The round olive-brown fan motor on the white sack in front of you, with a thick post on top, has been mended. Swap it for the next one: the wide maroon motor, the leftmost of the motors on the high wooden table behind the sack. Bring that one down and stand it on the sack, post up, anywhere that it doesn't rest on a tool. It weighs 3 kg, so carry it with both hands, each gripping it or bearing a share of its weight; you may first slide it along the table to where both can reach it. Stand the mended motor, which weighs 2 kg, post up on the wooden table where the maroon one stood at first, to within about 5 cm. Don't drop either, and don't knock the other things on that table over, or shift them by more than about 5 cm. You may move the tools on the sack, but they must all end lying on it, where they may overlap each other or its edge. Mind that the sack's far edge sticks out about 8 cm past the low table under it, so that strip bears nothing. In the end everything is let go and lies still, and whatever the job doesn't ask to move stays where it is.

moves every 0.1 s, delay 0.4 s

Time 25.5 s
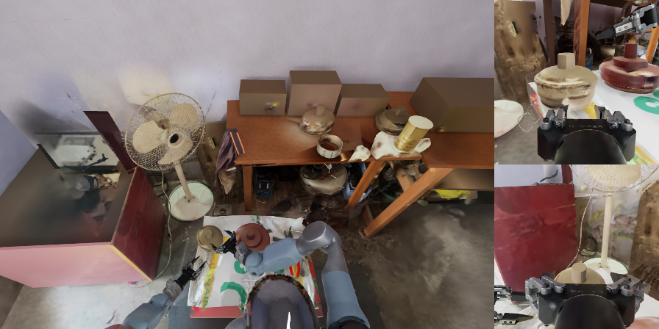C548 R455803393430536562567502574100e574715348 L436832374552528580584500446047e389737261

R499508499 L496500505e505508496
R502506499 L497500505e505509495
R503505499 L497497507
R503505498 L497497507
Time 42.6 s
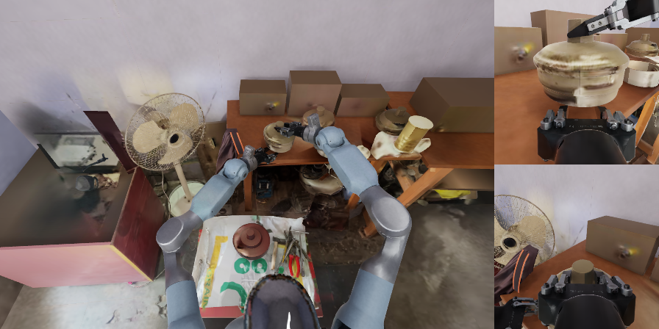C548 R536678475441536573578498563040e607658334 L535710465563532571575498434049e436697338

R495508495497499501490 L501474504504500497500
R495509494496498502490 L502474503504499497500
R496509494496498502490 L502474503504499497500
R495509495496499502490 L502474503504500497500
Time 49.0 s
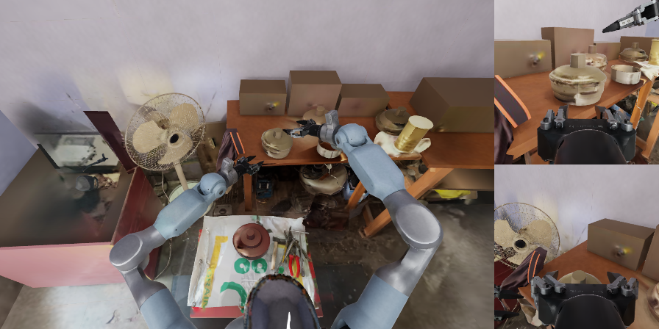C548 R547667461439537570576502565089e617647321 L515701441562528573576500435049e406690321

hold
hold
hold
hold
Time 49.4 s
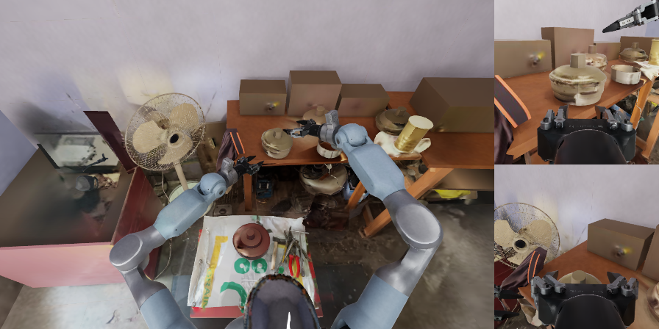C548 R547667461439537570576502565089e617647321 L515701441562528573576500435049e406690321

hold
hold
hold
hold
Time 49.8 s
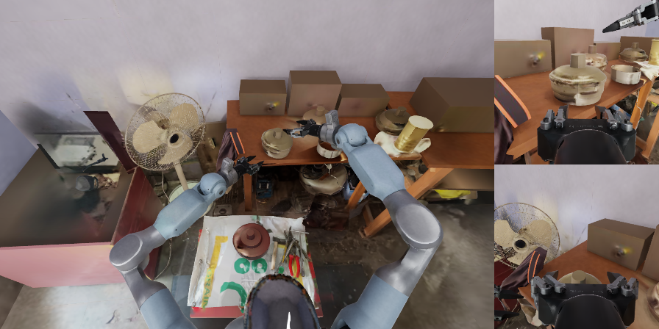C548 R547667461439537570576502565089e617647321 L515701441562528573576500435049e406690321

done
